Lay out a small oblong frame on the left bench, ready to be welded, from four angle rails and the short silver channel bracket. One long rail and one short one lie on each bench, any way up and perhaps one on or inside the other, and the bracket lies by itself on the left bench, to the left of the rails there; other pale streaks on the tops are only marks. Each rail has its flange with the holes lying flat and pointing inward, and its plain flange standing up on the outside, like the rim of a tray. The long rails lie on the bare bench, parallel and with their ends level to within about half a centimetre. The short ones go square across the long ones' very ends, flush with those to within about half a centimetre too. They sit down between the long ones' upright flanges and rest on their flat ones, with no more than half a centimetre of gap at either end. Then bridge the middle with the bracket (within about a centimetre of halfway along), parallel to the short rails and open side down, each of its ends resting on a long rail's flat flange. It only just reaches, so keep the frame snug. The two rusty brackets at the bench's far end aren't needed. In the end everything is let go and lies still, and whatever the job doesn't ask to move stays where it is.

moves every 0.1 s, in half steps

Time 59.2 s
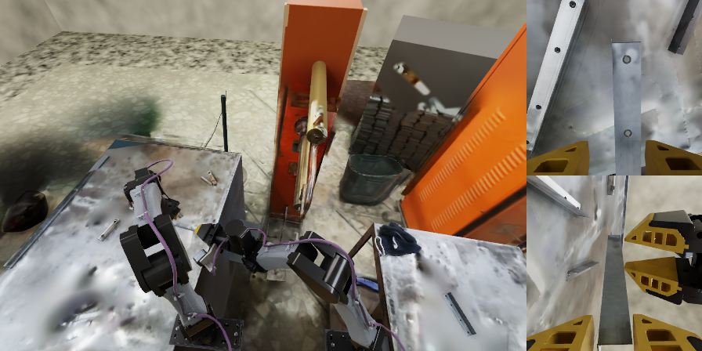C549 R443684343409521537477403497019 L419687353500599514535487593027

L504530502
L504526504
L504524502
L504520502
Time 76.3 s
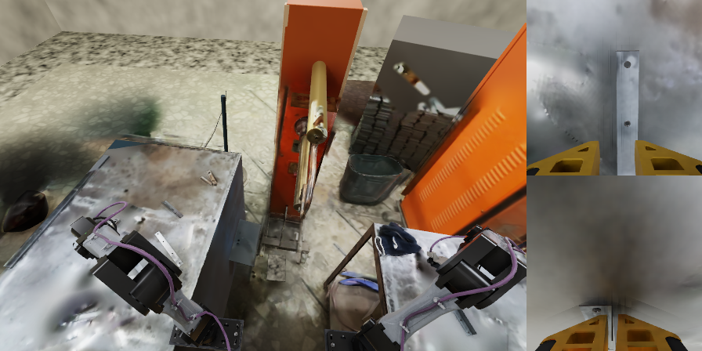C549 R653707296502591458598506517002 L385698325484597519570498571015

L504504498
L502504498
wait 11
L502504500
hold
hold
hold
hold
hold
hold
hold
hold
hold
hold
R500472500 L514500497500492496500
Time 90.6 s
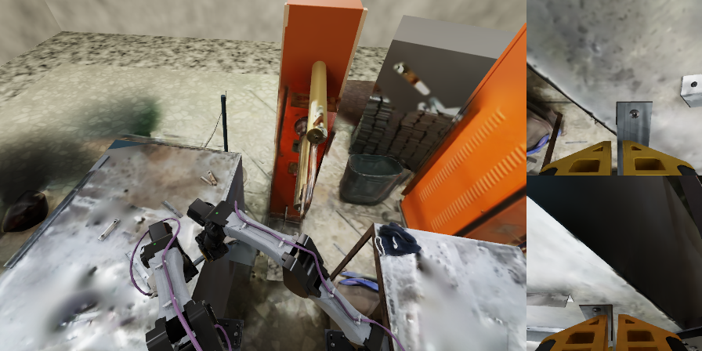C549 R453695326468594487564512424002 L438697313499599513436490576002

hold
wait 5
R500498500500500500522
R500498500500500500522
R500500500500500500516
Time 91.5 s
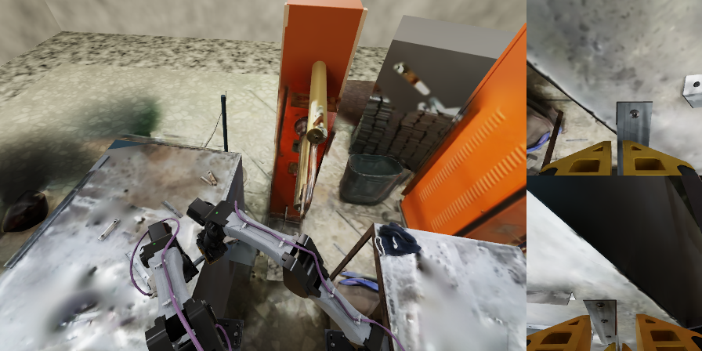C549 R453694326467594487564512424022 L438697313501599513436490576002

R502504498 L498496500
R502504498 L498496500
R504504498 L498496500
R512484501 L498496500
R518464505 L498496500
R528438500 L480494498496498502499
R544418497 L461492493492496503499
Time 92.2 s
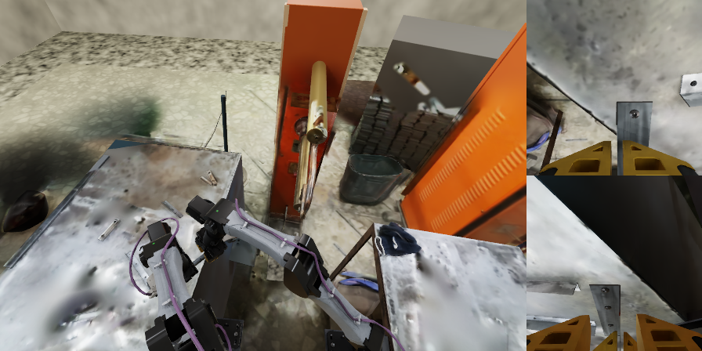C549 R453691326466593488565513425023 L437697313500599513435490576002

R550424494 L457494491490496503499
R561410483 L445496486486496503499
R572392469 L429494483484494505499
R575386460 L418494482482494505499
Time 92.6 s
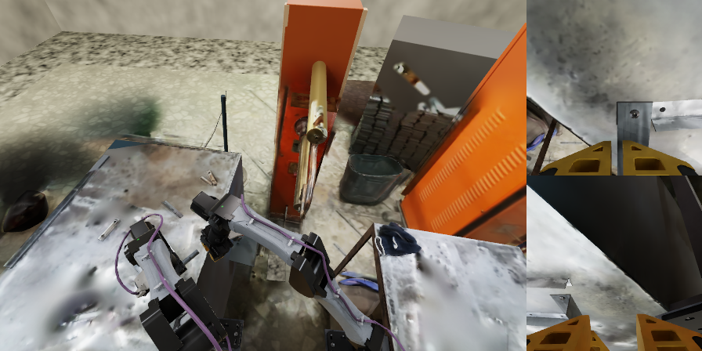C549 R459684325468594487565511425023 L428695313500600510431493572002

R575390458 L422496478478496506499
R569408463 L434498475478500504499
R566430465 L442500474478500504499
R558444470 L452500474480500503499
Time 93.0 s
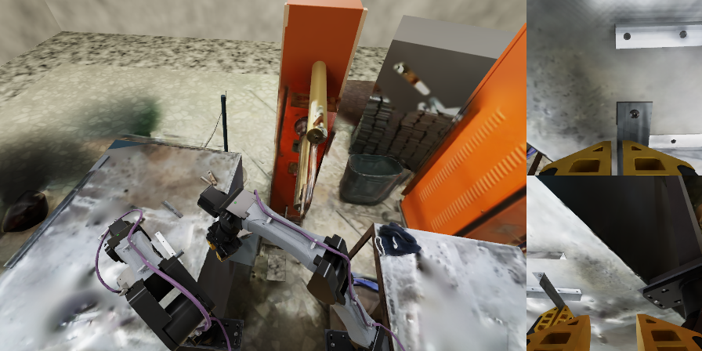C549 R466672320466593488565514425023 L416694312498600504430496571002

R548458476 L470502474484500501499
R539466483 L484514477486500501499
R533472487 L494522478488500501499
R529474490 L499530482488500499499
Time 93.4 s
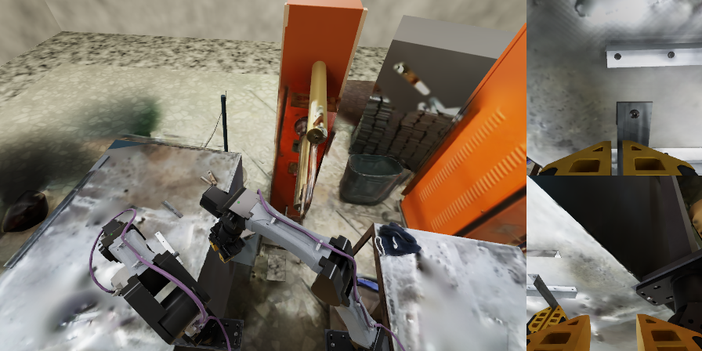C549 R467671319467594488565513425023 L413695311498600501430498571002

R529474490 L497532482490500501499
R527474490 L497536482490500501499
R527474490 L497538482490500501499
R523474492 L495538484490498503499
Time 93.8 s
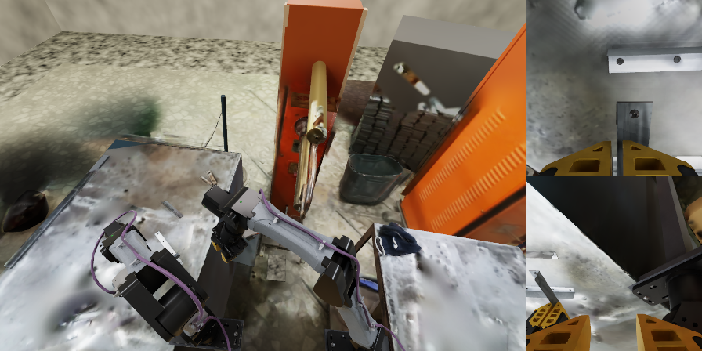C549 R470669318467594487564512425023 L413697311499600500430499571002

R514480495 L495536484492498503499
R506492496 L497528484492498503499
R502504498 L497522484492498503499
R498508500 L497520486492498503499
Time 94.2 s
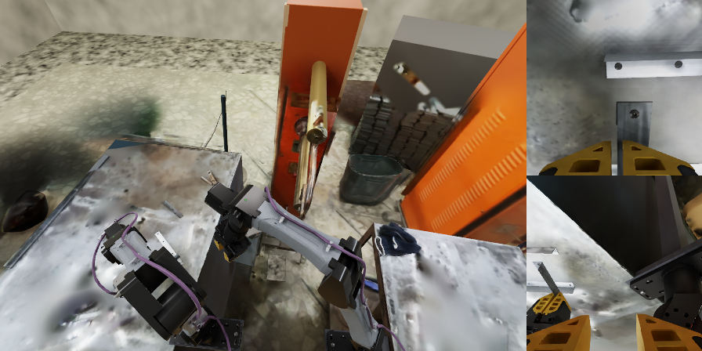C549 R471666317467593487564513424023 L413699311498600500430499571002

R496506500 L499520484492498503499
R496506500 L499520484492498501499
R496506500 L501516486492498501499
R498506500 L497508490
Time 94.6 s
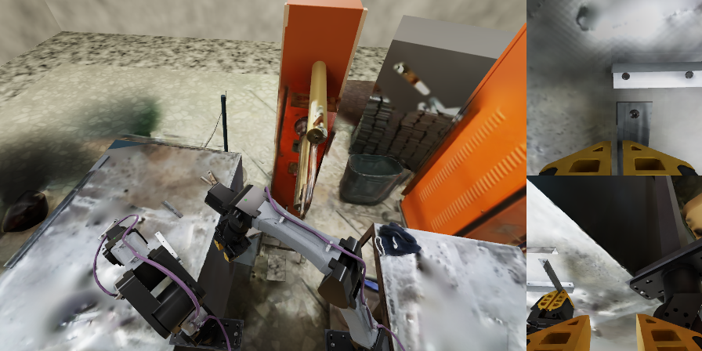C549 R471666317467593487564513424023 L413701310498600497430501571002

R498506500 L498502496
R498506500
R498506500
R498506500
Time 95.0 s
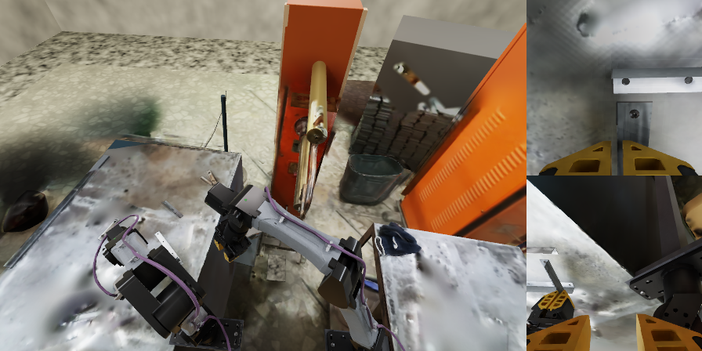C549 R471667317467593487564513424023 L412701309497600497430501571002

R498506500
R496504502
R496502502
R496502502
R496502502
R496502502
R496502502
R496502502
R496502502
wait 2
L502506500
L500512500
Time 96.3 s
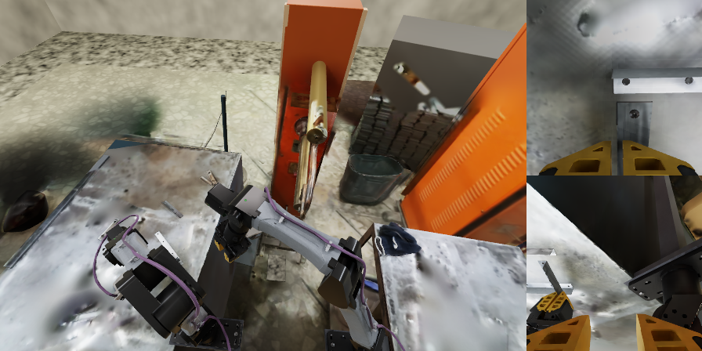C549 R472667317467594487564512424023 L413701309498600496429501571002

L500514500
L496518502502502502499
L494516504
L492516505504502504499
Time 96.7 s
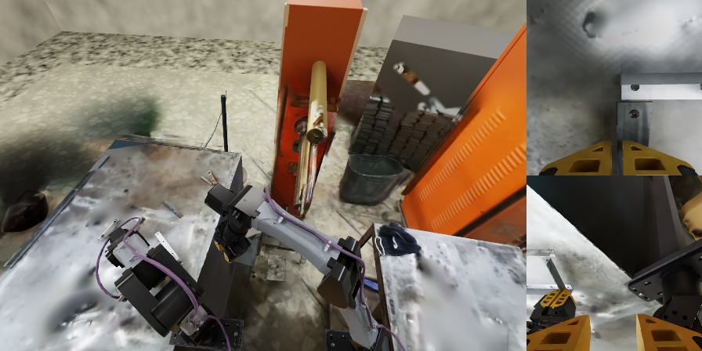C549 R472667317468594487564512424023 L413704309499600496429502571002

L492516505
L490516507
L492514505
L494514502
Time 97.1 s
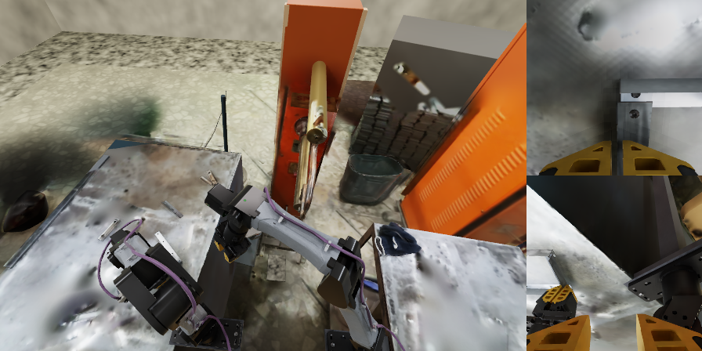C549 R472668317468594487564512424023 L413706309498600496429502571002

L496516500
L498514500502502500499
L494508502
L494504504
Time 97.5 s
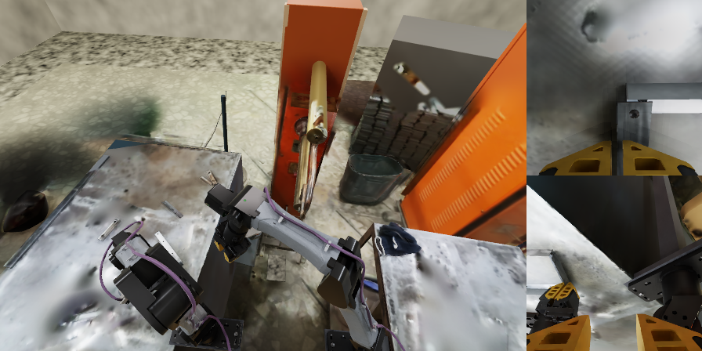C549 R472667317467594487564512424023 L414708308499600496429502571002

L500500500500500500499
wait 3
L498498500
L498494500
L494494502
L490494505
L490494505
L490494505
L490494505
L490494505
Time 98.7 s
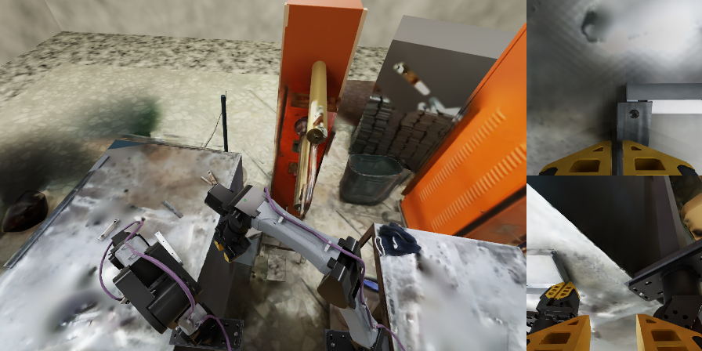C549 R471667317467594487564512424023 L414708308499600495429503571002

L492494505
L492494505
L494496502
L496496502
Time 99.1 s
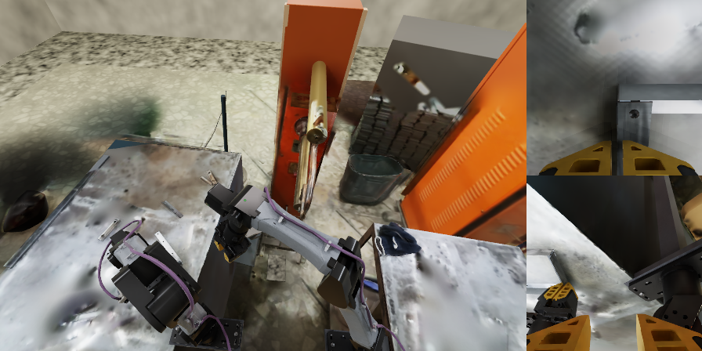C549 R471667317467594487564512424023 L413707309499600495429502570002

hold
hold
hold
L500498502500500500515
L500498502500500500515
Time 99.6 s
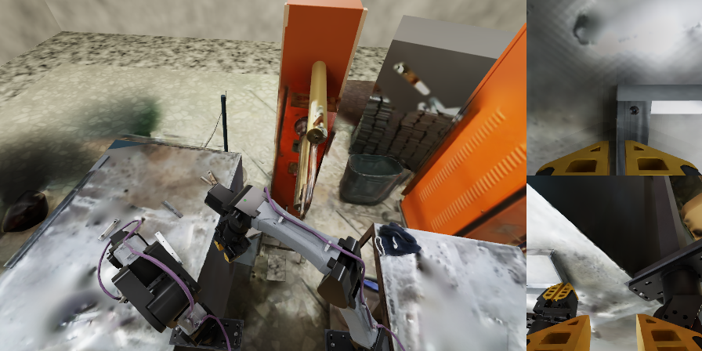C549 R471667317467594487564512424023 L413707309499600496429502570010

L500498500500500500511
hold
L504502498
L504502498
L504478498
L504452498
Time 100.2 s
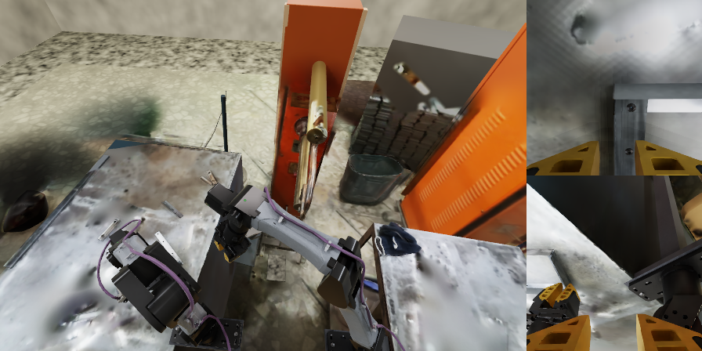C549 R471667317467594487564512424023 L412706309499600496429502570015

L501438516500512502500
L499434534500524504500
L502456552498538504500
L505478564496548504500
